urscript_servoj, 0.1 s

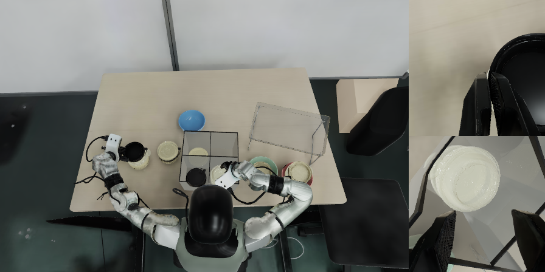R joints -87 -70 67 -40 6 31 62, 263 -57 135, 32 30 -90, 62 65 44, 52. L joints -54 70 -7 55 -15 34 -60, 361 390 115, 73 -16 -67, -23 -97 -1, 5. Camera -122 11 1078, 50 3 -86, 5 -100 -1
servoj([-1.5250, -1.2194, 1.1730, -0.6937, 0.1072, 0.5453, 1.0840]) # right
rq_move(93) # right
servoj([-0.9387, 1.2167, -0.1183, 0.9565, -0.2642, 0.5968, -1.0495]) # left
rq_move(241) # left

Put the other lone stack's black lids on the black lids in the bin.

servoj([-1.5800, -1.1780, 1.0486, -0.5767, 0.3147, 0.6235, 1.1404]) # right
rq_move(92) # right
servoj([-0.7430, 1.2560, 0.0414, 0.6961, -0.4175, 0.6743, -0.9994]) # left
rq_move(255) # left
